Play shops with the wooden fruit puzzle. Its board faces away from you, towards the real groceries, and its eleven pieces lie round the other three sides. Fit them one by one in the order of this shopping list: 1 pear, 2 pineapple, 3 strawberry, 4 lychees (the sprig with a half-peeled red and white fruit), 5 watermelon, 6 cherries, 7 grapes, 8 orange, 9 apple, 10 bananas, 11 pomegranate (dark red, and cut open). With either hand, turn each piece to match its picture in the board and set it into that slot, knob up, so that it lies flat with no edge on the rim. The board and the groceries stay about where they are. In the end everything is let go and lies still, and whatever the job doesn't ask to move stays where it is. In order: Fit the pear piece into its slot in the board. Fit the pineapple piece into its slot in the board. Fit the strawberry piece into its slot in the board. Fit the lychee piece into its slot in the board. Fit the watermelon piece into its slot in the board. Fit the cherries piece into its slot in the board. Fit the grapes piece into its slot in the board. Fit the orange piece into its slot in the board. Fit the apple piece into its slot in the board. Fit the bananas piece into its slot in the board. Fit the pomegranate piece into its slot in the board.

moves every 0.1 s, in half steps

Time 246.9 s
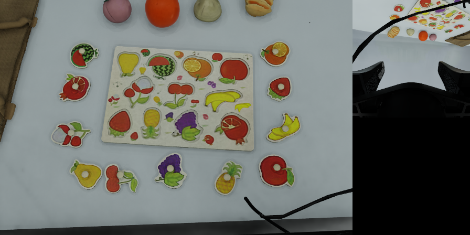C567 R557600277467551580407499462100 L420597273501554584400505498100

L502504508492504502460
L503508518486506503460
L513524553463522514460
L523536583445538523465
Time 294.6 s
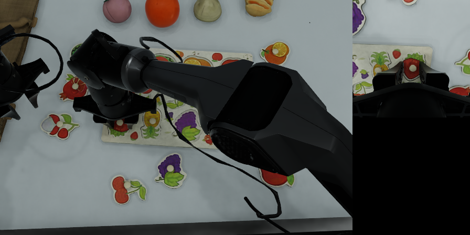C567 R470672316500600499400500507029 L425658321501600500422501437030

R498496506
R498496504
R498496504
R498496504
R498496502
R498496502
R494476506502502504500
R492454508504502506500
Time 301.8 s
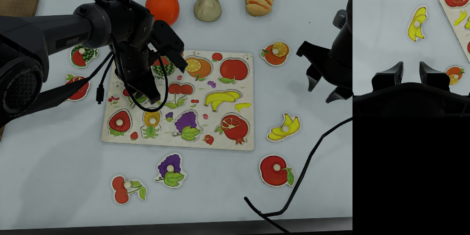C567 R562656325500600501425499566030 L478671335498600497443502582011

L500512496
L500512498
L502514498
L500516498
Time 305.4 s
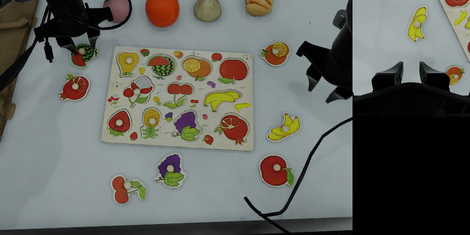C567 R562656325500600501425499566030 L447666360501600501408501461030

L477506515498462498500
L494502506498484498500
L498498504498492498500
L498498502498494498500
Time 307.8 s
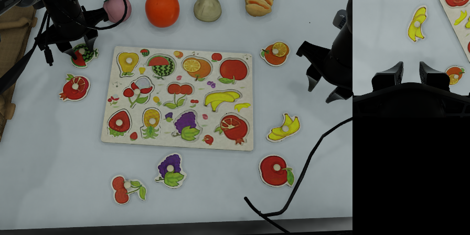C567 R562656325500600501425499566030 L445672361502600500413501451023

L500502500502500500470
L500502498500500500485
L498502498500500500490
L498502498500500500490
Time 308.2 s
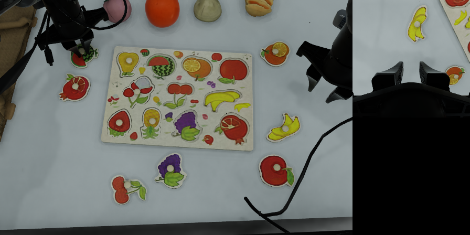C567 R562656325500600501425499566030 L445672361502600501413502450011

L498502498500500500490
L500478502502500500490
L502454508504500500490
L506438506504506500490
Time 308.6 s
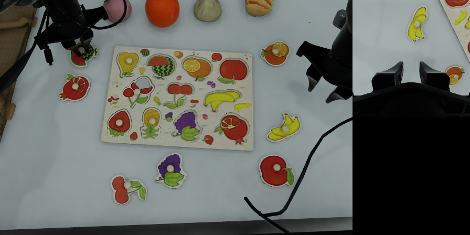C567 R562656325500600501425499566030 L445670361502600502413502450011

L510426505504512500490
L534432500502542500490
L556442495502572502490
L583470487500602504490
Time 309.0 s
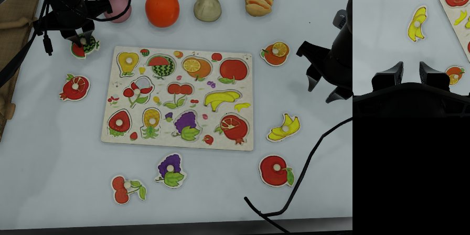C567 R562656325500600501425499566030 L448663362502600502407503465011

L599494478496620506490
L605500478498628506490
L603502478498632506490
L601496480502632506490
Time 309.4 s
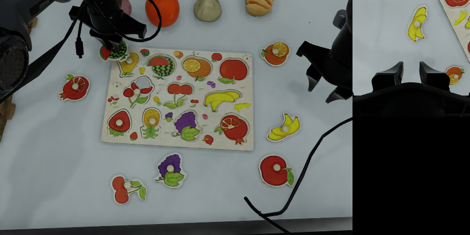C567 R562656325500600501425499566030 L468663357502600499408502539011

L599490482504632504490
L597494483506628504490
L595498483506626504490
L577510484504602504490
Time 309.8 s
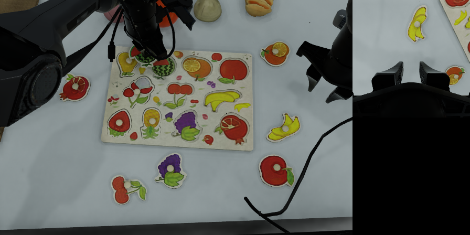C567 R562656325500600501425499566030 L485664354502600500455501589011

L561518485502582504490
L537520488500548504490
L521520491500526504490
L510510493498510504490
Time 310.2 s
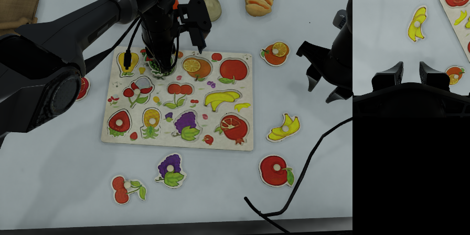C567 R562656325500600501425499566030 L490668351501600499480501598011

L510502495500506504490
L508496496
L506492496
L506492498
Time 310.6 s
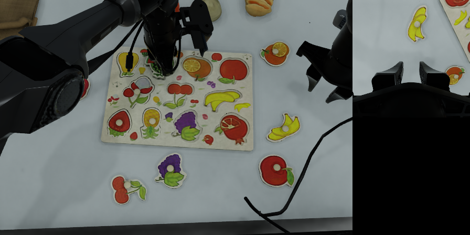C567 R562656325500600501425499566030 L491669350501600499481501598011

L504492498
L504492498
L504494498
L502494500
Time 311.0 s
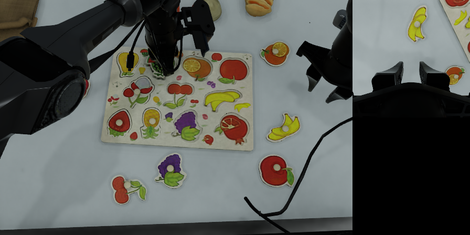C567 R562656325500600501425499566030 L492669350500600499482501598011

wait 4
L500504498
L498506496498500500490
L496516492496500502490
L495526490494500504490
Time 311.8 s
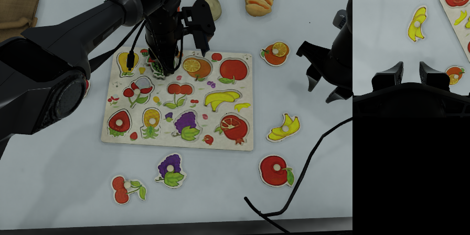C567 R562656325500600501425499566030 L492669350499600499482501598011

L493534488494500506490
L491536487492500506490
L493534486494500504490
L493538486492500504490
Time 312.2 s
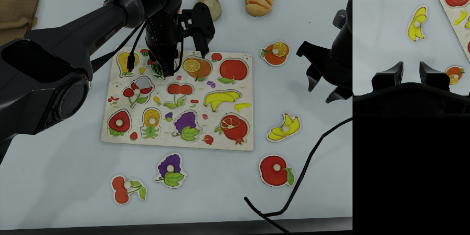C567 R562656325500600501425499566030 L491670350499600497482502598011

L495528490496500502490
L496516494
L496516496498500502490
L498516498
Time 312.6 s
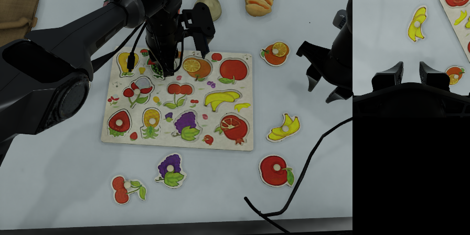C567 R562656325500600501425499566030 L491670350498600497482502598011

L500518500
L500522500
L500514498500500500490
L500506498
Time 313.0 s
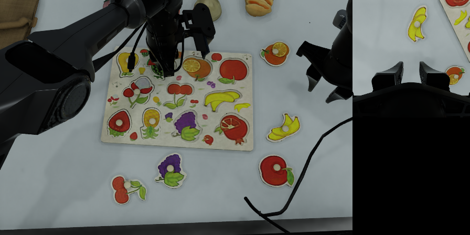C567 R562656325500600501425499566030 L491671350498600496482503598011

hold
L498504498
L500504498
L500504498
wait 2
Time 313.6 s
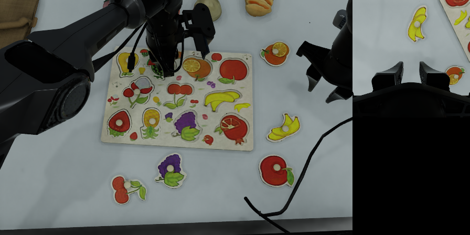C567 R562656325500600501425499566030 L491671350498600497482503598011

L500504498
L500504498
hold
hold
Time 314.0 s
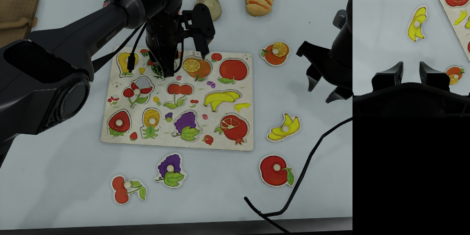C567 R562656325500600501425499566030 L491671350498600497482503598011

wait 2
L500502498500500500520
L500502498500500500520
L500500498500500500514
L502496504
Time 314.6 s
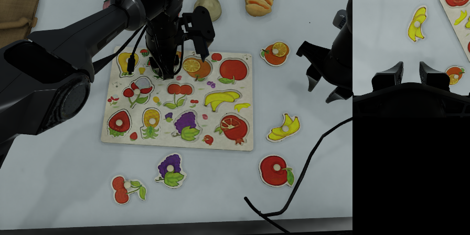C567 R562656325500600501425499566030 L491672349498600496482503598030

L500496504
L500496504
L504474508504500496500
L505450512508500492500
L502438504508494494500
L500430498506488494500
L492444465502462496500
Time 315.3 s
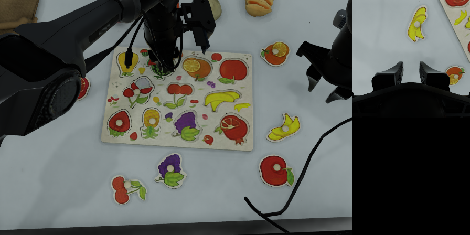C567 R562656325500600501425499566030 L491665349500600499481501598030

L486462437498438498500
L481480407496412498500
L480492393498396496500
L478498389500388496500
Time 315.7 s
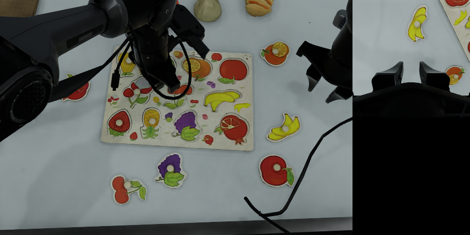C567 R562656325500600501425499566030 L487661336499600497443502582030

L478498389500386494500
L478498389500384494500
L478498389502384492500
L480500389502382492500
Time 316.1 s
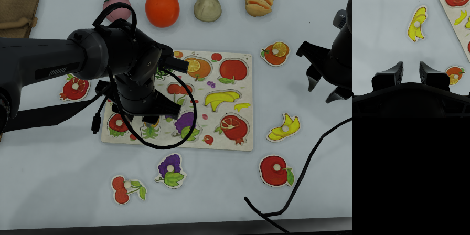C567 R562656325500600501425499566030 L481662317499600498405500533030

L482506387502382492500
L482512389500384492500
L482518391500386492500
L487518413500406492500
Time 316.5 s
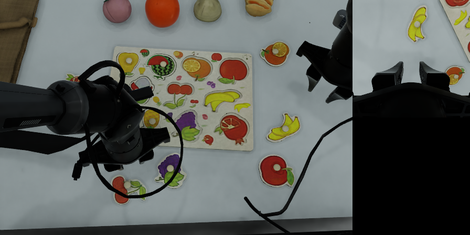C567 R562656325500600501425499566030 L474665296501600500407501464030

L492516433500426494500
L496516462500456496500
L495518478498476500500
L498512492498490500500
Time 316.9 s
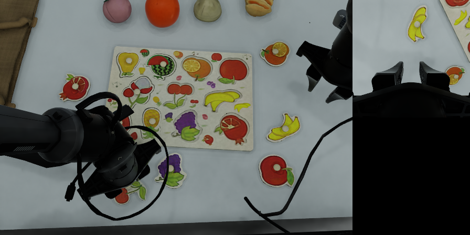C567 R562656325500600501425499566030 L472667289502600501418502442030

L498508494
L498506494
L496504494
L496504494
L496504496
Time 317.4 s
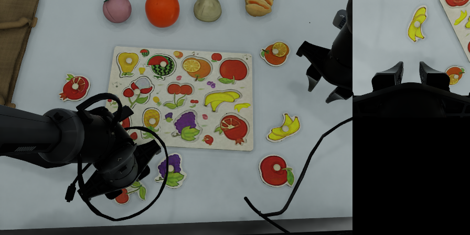C567 R562656325500600501425499566030 L472667289502600501419502442030

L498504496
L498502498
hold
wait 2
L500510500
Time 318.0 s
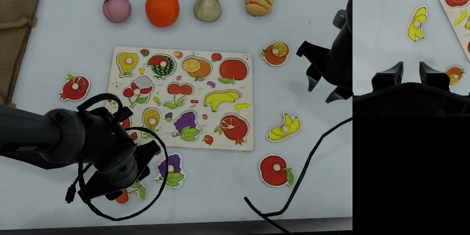C567 R562656325500600501425499566030 L472668289501600500419501441030

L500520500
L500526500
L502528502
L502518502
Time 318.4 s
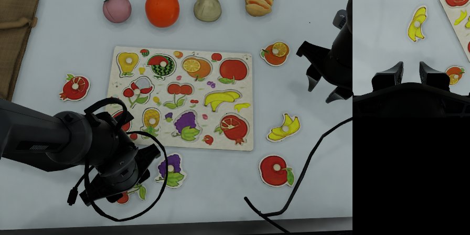C567 R562656325500600501425499566030 L472672288501600500419501441030

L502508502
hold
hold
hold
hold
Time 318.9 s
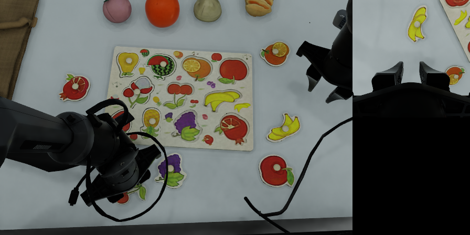C567 R562656325500600501425499566030 L472673289501600500419501441030

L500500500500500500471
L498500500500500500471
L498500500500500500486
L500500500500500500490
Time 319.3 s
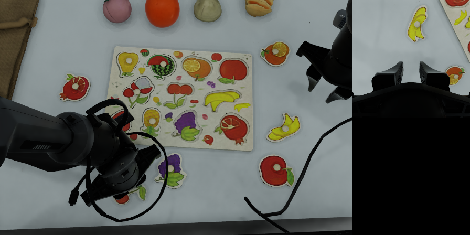C567 R562656325500600501425499566030 L472673289501600500419501441011

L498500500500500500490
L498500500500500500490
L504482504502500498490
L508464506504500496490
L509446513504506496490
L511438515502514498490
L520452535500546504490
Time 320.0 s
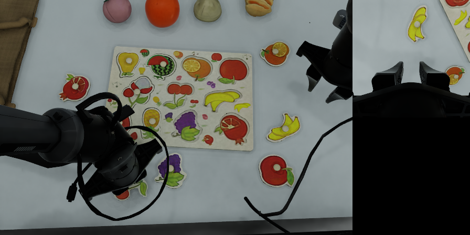C567 R562656325500600501425499566030 L474666290503600501417503445011

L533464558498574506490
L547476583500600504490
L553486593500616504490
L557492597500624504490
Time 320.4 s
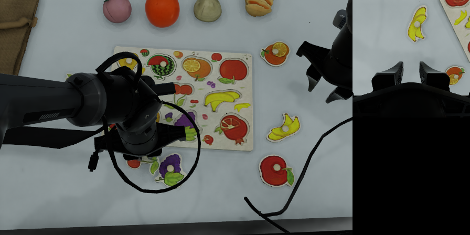C567 R562656325500600501425499566030 L483663303502600500400502496011

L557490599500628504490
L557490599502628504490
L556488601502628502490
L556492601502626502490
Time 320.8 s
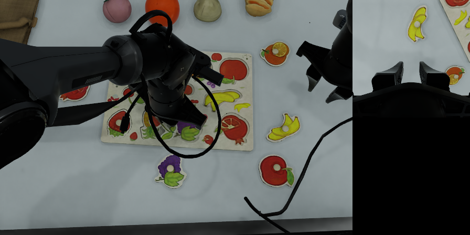C567 R562656325500600501425499566030 L495663319501600498421502562011

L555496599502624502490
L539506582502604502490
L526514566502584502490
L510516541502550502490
